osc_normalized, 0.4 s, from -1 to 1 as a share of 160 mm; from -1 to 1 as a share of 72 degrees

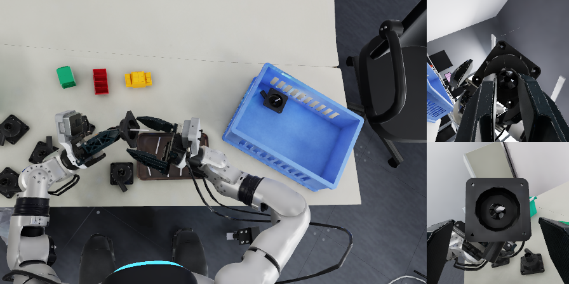R 295 15 188, 34 91 23, 89 -23 -39, 74. L 304 53 187, 32 -77 55, -45 39 81, 17. Camera 141 3 860, 20 -19 -96, -6 -98 18

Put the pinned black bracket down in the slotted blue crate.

[-0.003, 0.001, 0.000, -0.003, 0.000, 0.001, 0.22, 0.000, 0.000, 0.000, 0.000, 0.000, 0.000, 1.00]
